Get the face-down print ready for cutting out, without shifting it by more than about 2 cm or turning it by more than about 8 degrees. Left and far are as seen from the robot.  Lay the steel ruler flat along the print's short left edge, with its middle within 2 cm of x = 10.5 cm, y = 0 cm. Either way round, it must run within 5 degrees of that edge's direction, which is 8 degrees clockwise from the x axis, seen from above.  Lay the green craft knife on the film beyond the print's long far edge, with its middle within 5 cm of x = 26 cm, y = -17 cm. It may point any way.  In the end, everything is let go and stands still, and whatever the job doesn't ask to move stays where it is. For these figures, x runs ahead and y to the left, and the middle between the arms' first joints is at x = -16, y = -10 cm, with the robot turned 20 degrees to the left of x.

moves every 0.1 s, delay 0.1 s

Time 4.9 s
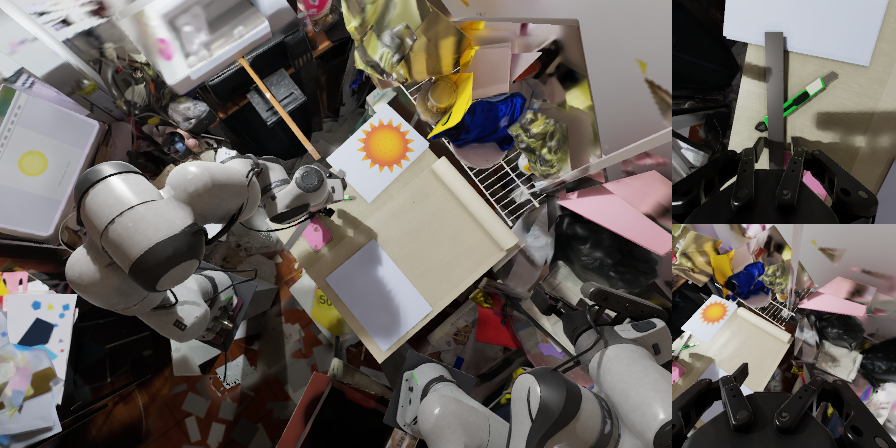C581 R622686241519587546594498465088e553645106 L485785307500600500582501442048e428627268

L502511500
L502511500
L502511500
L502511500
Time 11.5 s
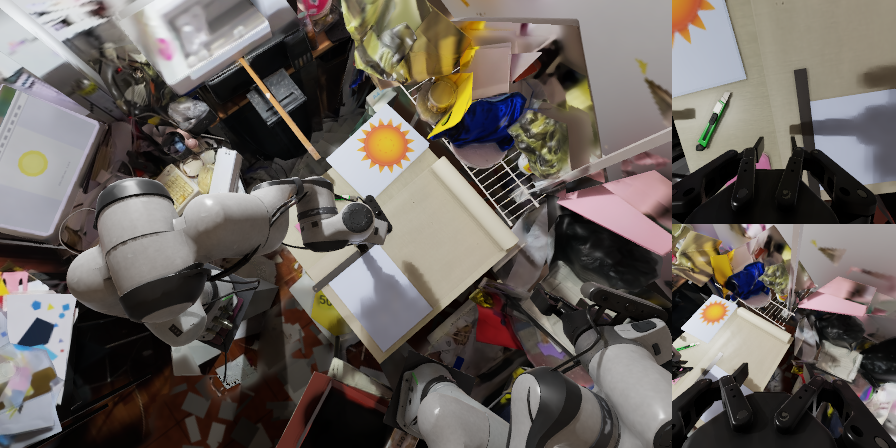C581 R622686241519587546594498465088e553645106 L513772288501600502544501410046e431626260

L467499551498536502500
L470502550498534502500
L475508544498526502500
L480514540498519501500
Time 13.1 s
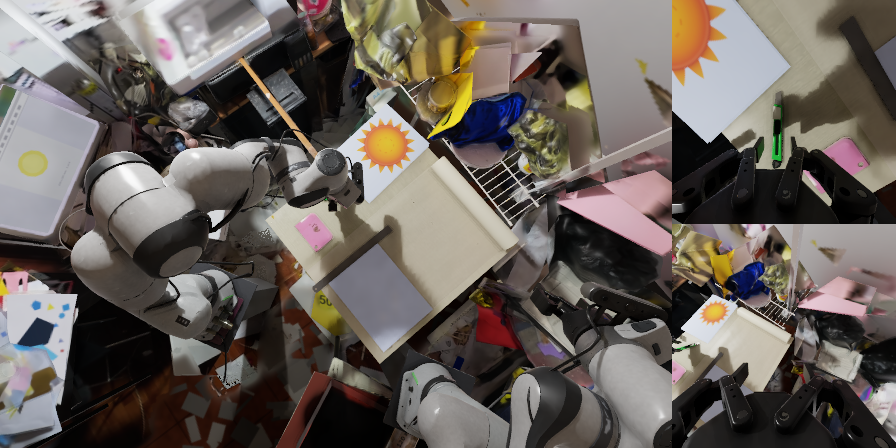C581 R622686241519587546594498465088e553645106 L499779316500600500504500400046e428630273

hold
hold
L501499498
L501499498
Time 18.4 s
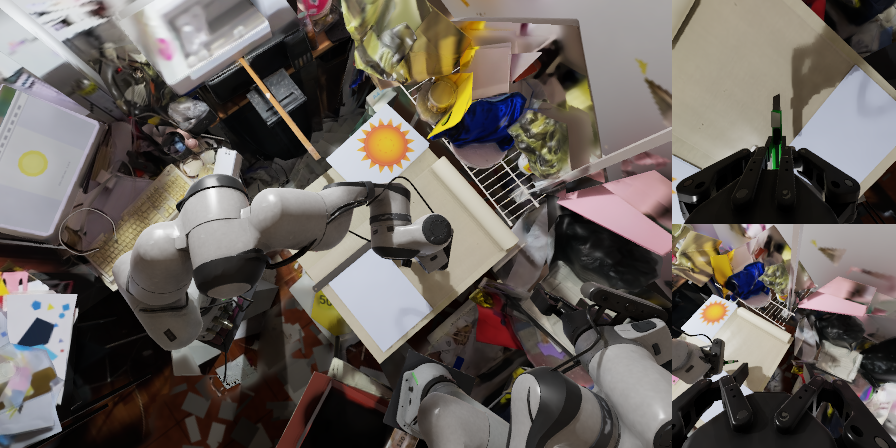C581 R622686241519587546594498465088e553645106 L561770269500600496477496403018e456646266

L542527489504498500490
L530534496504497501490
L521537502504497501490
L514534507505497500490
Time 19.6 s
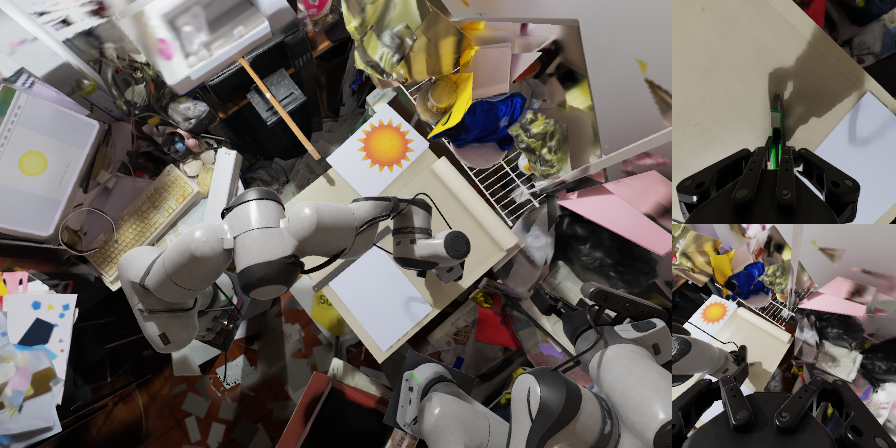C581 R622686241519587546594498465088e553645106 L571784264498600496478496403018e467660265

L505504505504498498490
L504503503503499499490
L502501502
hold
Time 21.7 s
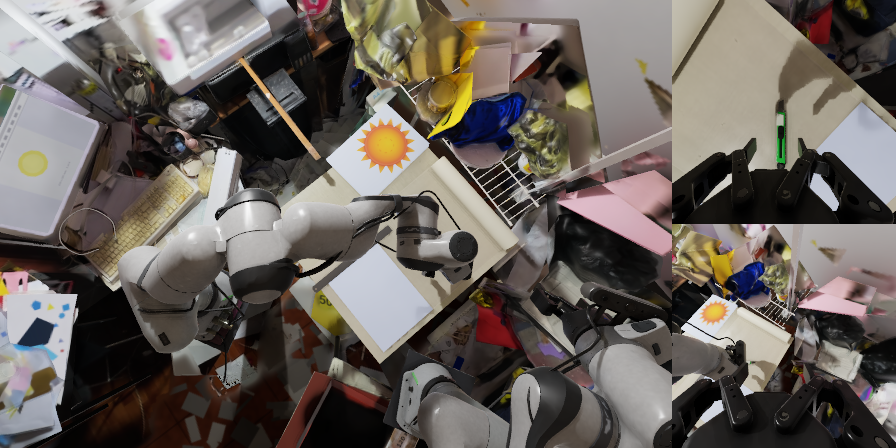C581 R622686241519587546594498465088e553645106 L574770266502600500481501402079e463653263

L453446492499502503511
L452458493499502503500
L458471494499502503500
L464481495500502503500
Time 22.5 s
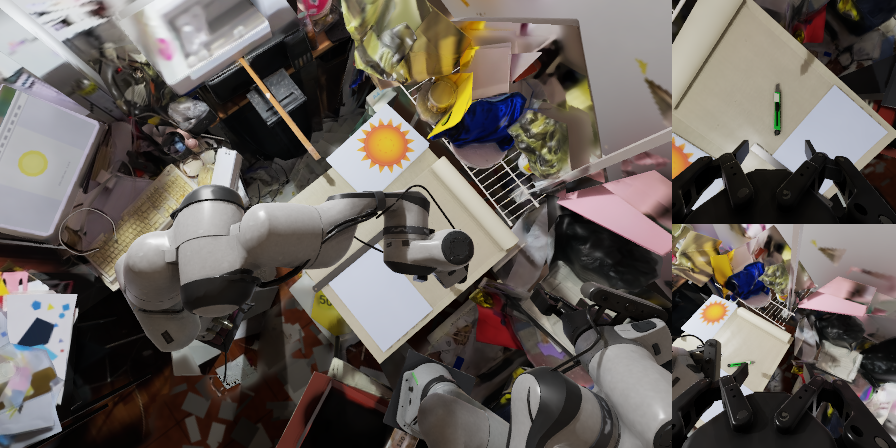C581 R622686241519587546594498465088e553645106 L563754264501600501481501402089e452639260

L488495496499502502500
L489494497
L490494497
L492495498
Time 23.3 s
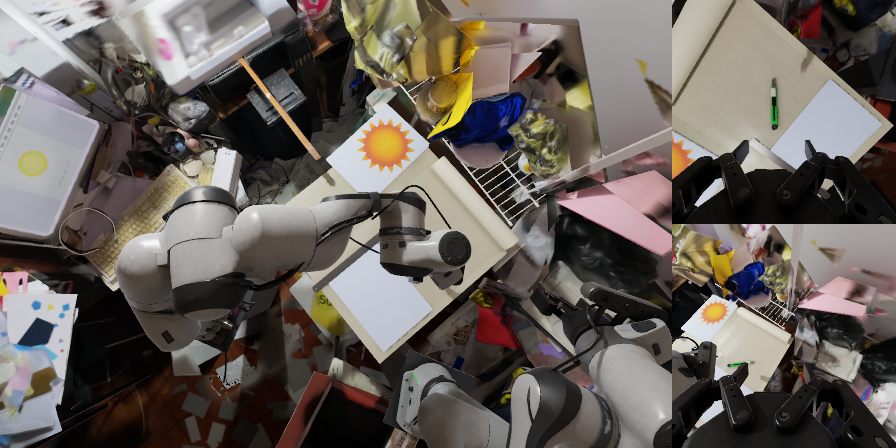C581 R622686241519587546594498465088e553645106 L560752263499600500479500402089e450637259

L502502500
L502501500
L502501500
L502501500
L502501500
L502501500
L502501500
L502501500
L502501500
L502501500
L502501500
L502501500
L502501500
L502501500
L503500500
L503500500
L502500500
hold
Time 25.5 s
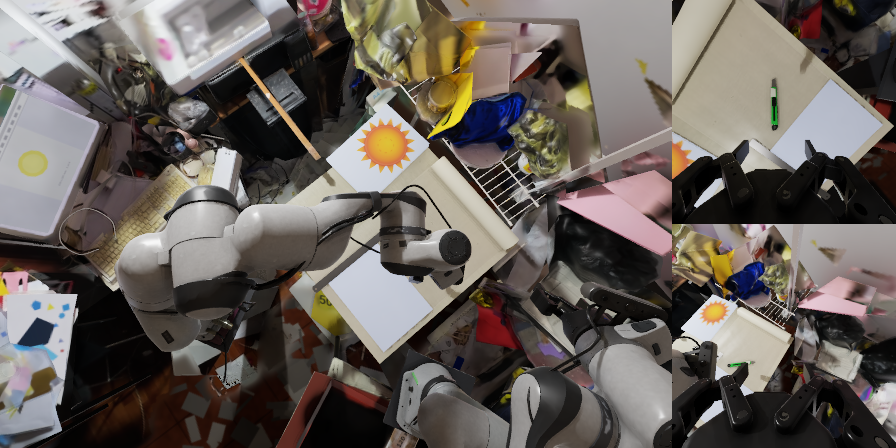C581 R622686241519587546594498465088e553645106 L560753263499600500479500402089e451637259

hold
hold
hold
hold
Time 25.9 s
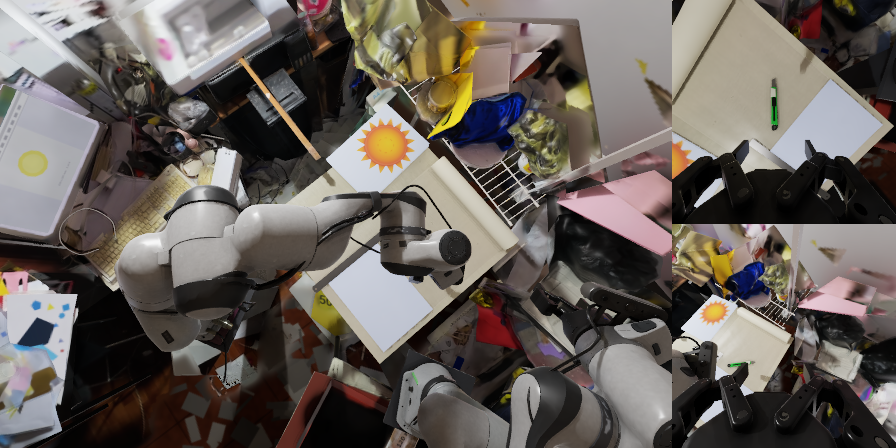C581 R622686241519587546594498465088e553645106 L560753263499600500479500402089e451637259

done
